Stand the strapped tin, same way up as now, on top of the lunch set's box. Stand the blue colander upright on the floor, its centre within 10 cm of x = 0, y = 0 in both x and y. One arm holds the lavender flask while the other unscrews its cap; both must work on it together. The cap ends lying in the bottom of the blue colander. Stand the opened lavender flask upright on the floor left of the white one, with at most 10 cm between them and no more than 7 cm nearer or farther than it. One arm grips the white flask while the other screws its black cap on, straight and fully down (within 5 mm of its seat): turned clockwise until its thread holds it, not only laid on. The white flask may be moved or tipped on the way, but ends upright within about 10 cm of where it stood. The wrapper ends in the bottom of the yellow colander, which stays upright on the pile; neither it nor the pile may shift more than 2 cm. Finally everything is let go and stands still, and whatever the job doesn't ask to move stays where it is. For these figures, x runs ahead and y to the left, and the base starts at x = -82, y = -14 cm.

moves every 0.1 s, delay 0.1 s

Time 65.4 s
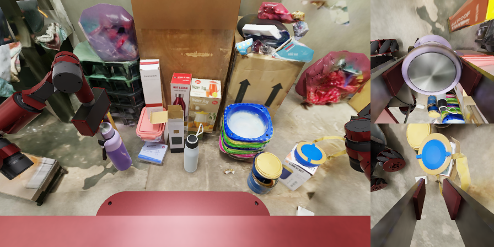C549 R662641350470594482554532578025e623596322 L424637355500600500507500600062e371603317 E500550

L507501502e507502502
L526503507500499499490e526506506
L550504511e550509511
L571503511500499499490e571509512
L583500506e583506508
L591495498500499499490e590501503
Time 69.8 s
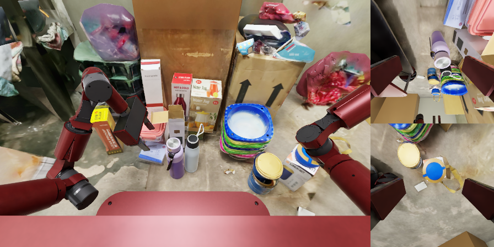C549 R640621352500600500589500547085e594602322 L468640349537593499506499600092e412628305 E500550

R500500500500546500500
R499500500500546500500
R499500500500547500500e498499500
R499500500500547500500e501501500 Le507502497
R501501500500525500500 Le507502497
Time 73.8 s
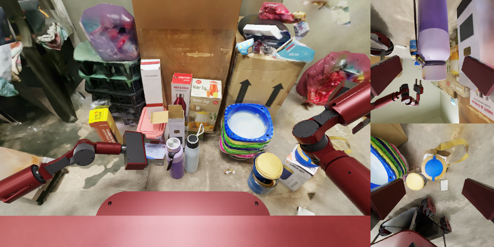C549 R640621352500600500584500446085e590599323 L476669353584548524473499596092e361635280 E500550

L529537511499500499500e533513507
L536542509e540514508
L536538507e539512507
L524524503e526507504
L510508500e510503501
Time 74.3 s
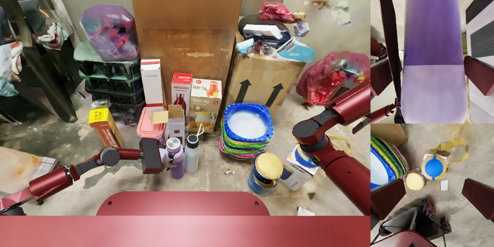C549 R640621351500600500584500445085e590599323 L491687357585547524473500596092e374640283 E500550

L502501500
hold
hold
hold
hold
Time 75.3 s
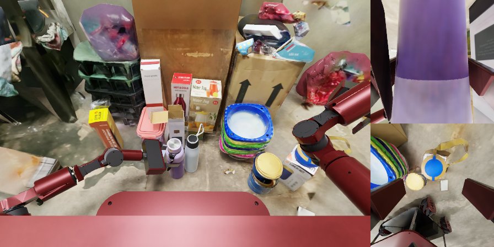C549 R640621352500600500584500446085e590599323 L492688358585547524472501596081e376640283 E500550

hold
hold
hold
hold
R495501505500499500500e497501499
R482502519500493498500e488501498
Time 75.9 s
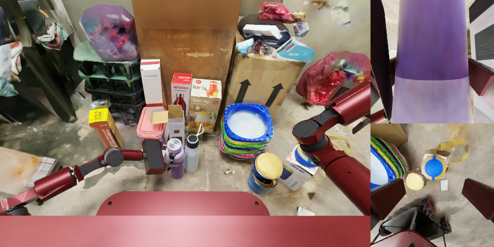C549 R640621352500600500584500446085e589599323 L492688357585547524473500596081e376640283 E500550

R461505536501485496500e475502496
R437508549501479495500e465503493
R413511555501474495500e458503490
R387516553501470496500e451502485
R366520541502469498500e448501481
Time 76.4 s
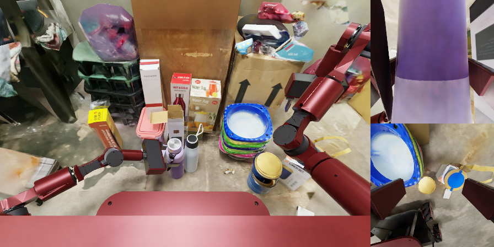C549 R608625375507600503597494478085e573600319 L492688357585547524473500596081e376640283 E500550

R349525524501468500500e446501477
R342529502499470501500e448499474
R349530480498473502500e452498473
R360531461496475503500e456498471
R381528451496480503500e463497473
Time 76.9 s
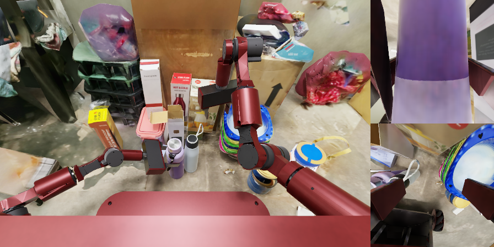C549 R529639377503600506595495531085e547599306 L492688357585547524473500596081e376640283 E500550

R405524450496484502500e470498476
R433518458496489502500e478497482
R463511473497494501500e488499489
R487504490e495500496
R498501498
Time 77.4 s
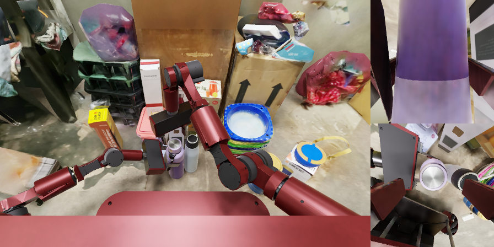C549 R491649357500600499586501552085e534598296 L492688357585547524473500596081e376640283 E500550

hold
hold
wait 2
R500517500e502507497
R500548499e505519493
R501554497e506521491
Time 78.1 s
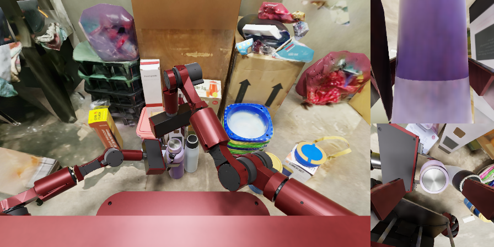C549 R490654357499600500586501552085e535599296 L492688357585547524473500596081e376640283 E500550

R502529497e504512495
R500506499
hold
hold
hold
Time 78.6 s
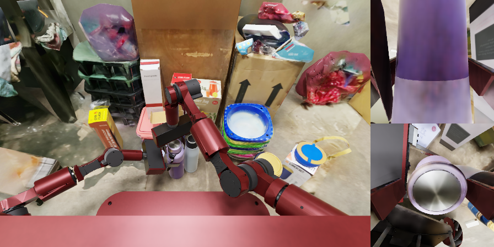C549 R491665356500600499586501552085e536604294 L492688357585547524473500596081e376640283 E500550

hold
R500500500500500500460
R500500500501500500460
R500500500500500500460
R500500500500500500460
R500500500500500500460
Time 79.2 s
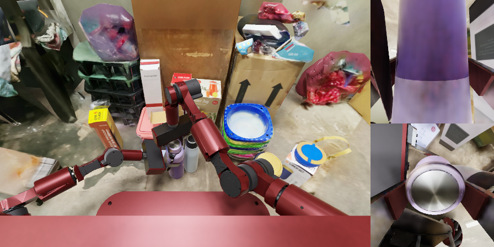C549 R491665357500600500586500552062e536604294 L492688357585547524473500596081e376640283 E500550

R500500500500482500490
R500500500500464500490
R500501500500459500490
R501500500500460500490
R500500500500460500490
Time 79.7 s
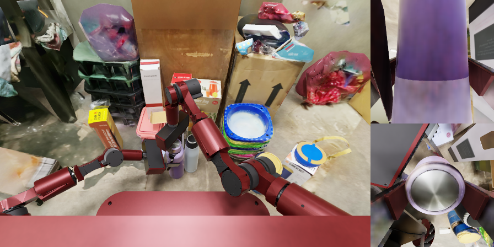C549 R491665357500600500549500587062e537605295 L492688358585547524472500596081e376640283 E500550

R500500500500461500490
R500500500500461500490
R500500500500461500490
R500500500500470500490
R500500500500479500490
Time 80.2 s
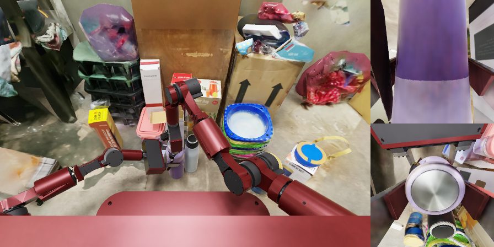C549 R491665357500600501477499597062e539606297 L492688358585547524472500596081e376640283 E500550

R500500500500481500490
R500499500500482500490
R500499500500482500490
R500499500500481500490e497500497
R500499500500481500490e497499497
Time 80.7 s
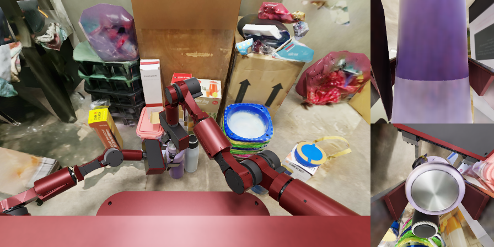C549 R491665357500600501442499582062e540606297 L492688358585547524473499596081e376640283 E500550

R500499500500482500490
R500500500500481500490
R500500500500481500490
R500499500500481500490
R500499499499481500490
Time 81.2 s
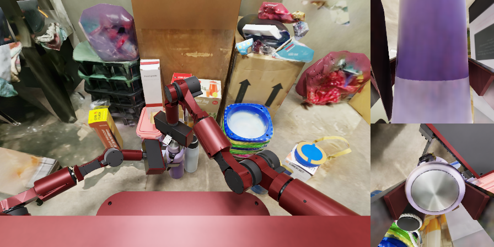C549 R491663357500600501415499552062e540605297 L492688358585547524473500596081e376640283 E500550

R500499500500482500490
R500500500500482500490
R500500500500481500490
R500499500500481500490
R500495500500490500490e496498497
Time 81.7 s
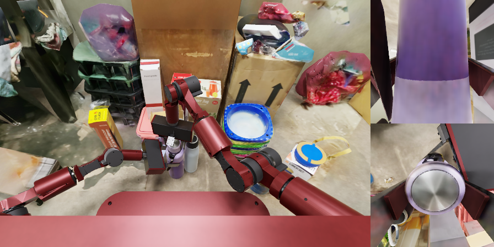C549 R491663357500600501402499522062e541605298 L492688358585547524473500596081e376640283 E500550

R500490500e494497497
R500484499
R500478500
R500487500
R500497500
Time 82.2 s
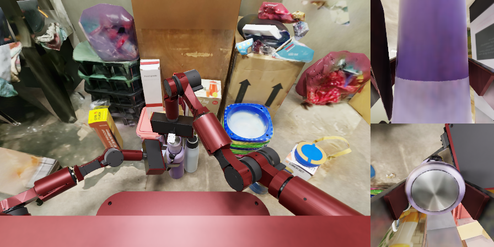C549 R491657357500600501401500517062e539604298 L492688357585547524473499596081e376640283 E500550

hold
hold
hold
L500501500500500500514
L500501500500500500511
L500500500500500500506
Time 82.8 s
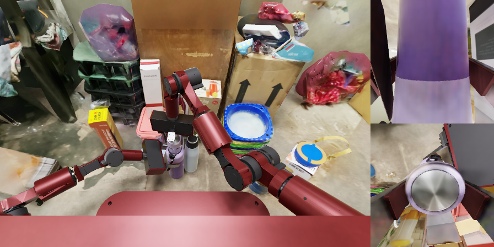C549 R491656358500600502401500517062e539603299 L492688357585547524473499596090e376640283 E500550

hold
hold
hold
hold
R516490502500506500490 L484489496
R533478504500512500490 L468478491
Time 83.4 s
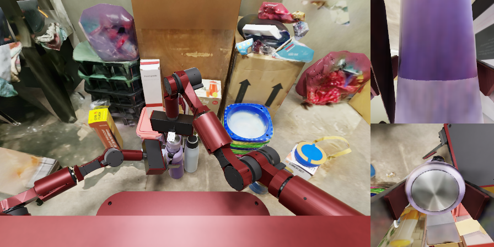C549 R492655357500600501402500518062e540604299 L491687357585547524473500596093e374640283 E500550

R538476504500513500490 L463475490
R538476504500513500490 L463476490
R538476504500514500490 L464473490
R538475505500514500490 L465471490
R538475505500514500490 L467471490
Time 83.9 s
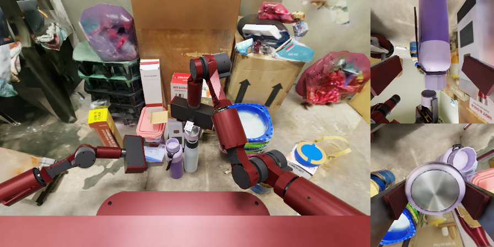C549 R512642359500600501409500541062e546608301 L473672352585547525473499596092e356634277 E500550

R538475505500514500490 L468470490e470484489
R521486503500507500490 L482483495
R506497502 L495497499
hold
Re496500497
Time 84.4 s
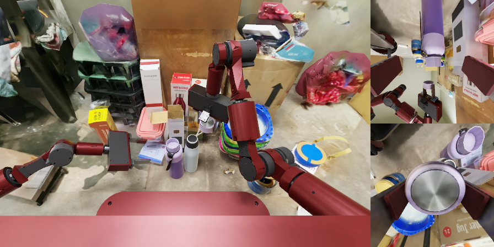C549 R524633361500600501417499555062e551607305 L463662349585547525472499596092e346629274 E500550

Re496500497
hold
hold
hold
hold
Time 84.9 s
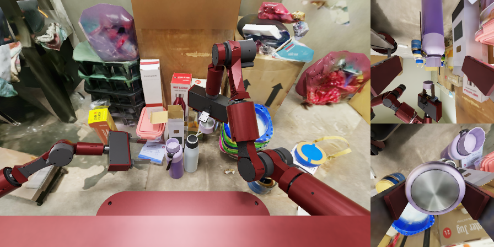C549 R524634361500600500416500555062e550607305 L463662349585547525472499596092e346629274 E500550

R503501501500502500490e502501501
R509504506500506500490e509503504
R518507513501511500490e518504509
R529509519501516500490e528506513
R536511522501519500490e535507516
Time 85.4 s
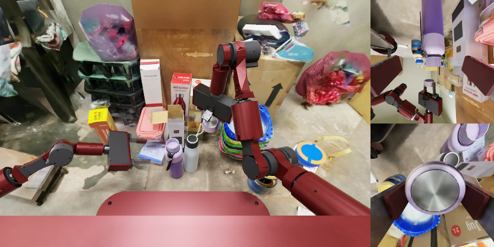C549 R529636364500600501424499565062e556609307 L463662349585547525472499596092e346629274 E500550

R544513524501523500490e542507517
R549513523501525500490e546507515
R554514522500526500490e550506514
R556514519500526500490e551504512
R554512515500526500490e549503509
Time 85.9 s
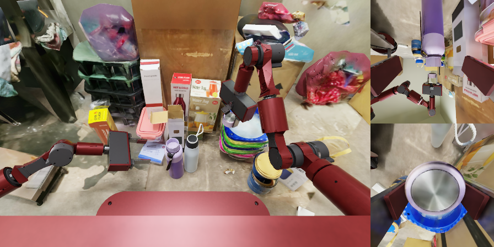C549 R554642376500600502461498592062e578612315 L463662349585547525472499596092e346629274 E500550

R551511512499525500490e546501506
R548509509499522500490e542500504
R540507506499518500490e535500501
R530505504500514501490e526500500
R518503502500508501490e515501499
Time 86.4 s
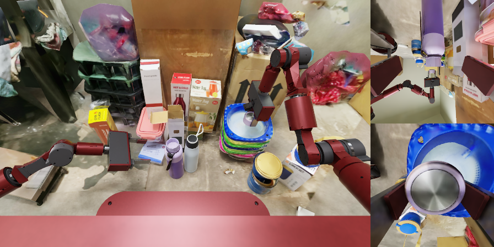C549 R579648382500600500504500600062e600613318 L463662349585547525472499596092e346629274 E500550

R507502501e505500500
hold
hold
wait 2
R498507504e498501500
R494527513e494502500
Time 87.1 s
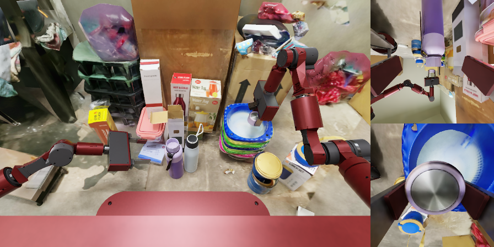C549 R581648383499600500507500600062e603613318 L463662349585547525472499596092e346629274 E500550

R491549521e490503499
R490565522e487503499
R492568517e486503498
R495560510e488503498
R496540503e492502499
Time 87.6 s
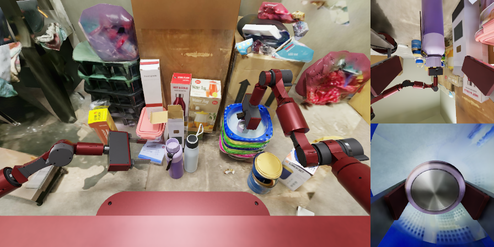C549 R577677393499600501507499600062e598614317 L463662349585547525472499596092e346629274 E500550

R498515500e497501499
R500502500
hold
hold
hold
R500501500500500500514
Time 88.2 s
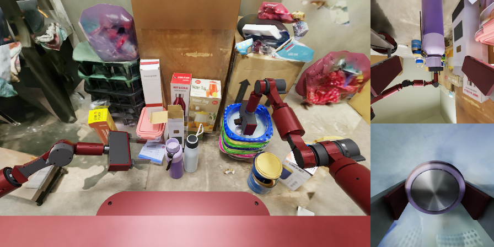C549 R576685392500600500507500600062e597614317 L463662349585547525472499596092e346629274 E500550

R500501500500500500512
R500500500500500500505
hold
hold
hold
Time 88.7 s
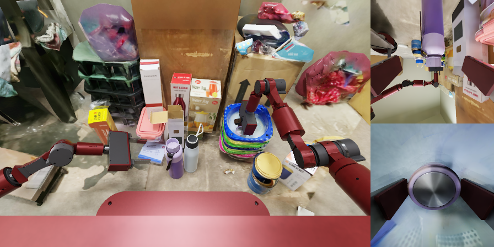C549 R577685392500600500507500600074e597614317 L463662349585547525472499596092e346629274 E500550

hold
R500479500
R500458499
R498455490504500499500
R497458480506501499500
R497467468509502499500
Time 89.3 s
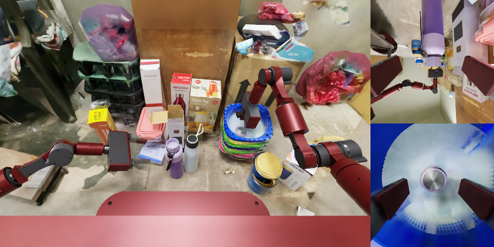C549 R575668390500600504507496600074e598616315 L463662349585547525472499596092e346629274 E500550

R496472463512502499500
R495476459512502498500e500534468
R495476460511502498500e497528472
R495475461511502499500
R494474460512502499500
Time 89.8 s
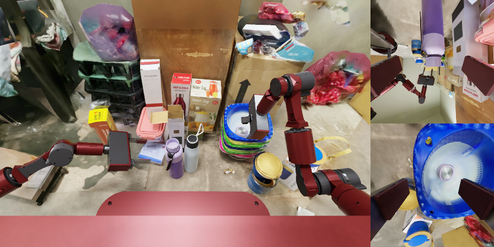C549 R573652370503597525510475596074e601631302 L463662349585547525472499596092e346629274 E500550

R497486476507501499500
R499498494
hold
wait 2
R502512505e503504495
R507541514e508513482
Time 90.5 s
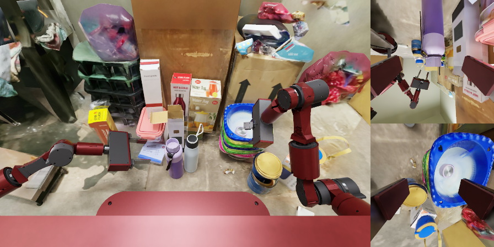C549 R572647362504594533512467594074e601636296 L463662349585547525472499596092e346629274 E500550

R512563517e513519472
R511552511e510515477
R505523503e504506490
R501505500
hold
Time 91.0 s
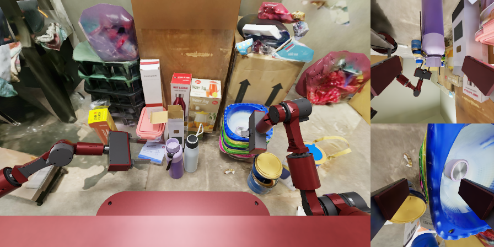C549 R576668368504595532512467594074e605642287 L463662349585547525472499596092e346629274 E500550

hold
hold
R500501500500499501460
R500501500500499501460
R500500500500500500460
R500500500500500500463
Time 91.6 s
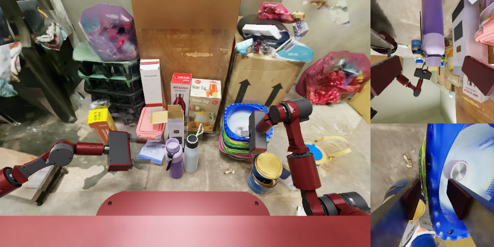C549 R576668368504594533511467594028e605642288 L463662349585547525472499596092e346629274 E500550

R500501500500500500482
R500501500500500500483
R500500500500500500483
R500481500
R500463500
R500458501504499500490
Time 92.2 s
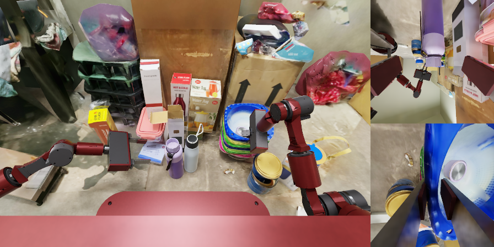C549 R576663367504595532511468594019e605640289 L463662349585547525472499596092e346629274 E500550

R500457502509499500490
R500458497508500499490
R499457492507501499490
R498462485504501500490
R497464479
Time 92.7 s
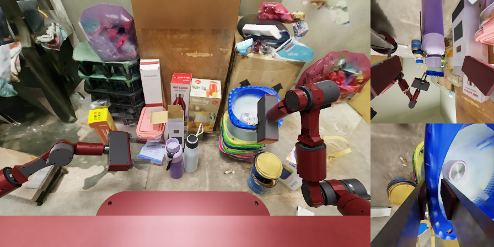C549 R576640365505590543510457589019e605635297 L463662349585547525472499596092e346629274 E500550

R498479487
R500496497
hold
hold
hold
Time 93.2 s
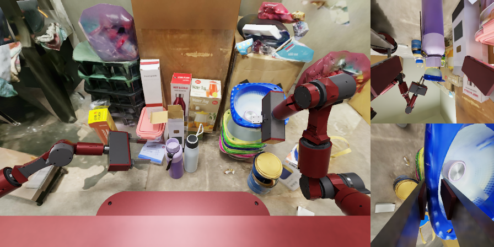C549 R575633360505590543511456589019e603632300 L463662349585547525472499596092e346629274 E500550

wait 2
B495499502
B491498504
B486496506
B483495506
B482494507
